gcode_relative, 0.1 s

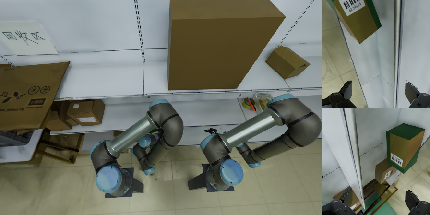R 348 -347 575, 41 80 -43, -64 -8 -76, 88. L 354 -3 608, 42 -51 -75, 83 -13 55, 88. Camera -87 43 1757, 53 -2 -85, -5 -100 -1

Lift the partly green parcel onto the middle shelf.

T1 G91 G1 X1.2 Y2.4 Z-5.2
T2 G91 G1 X0.2 Y2.0 Z-5.4 A0.0 B0.0 C0.3 S87.6
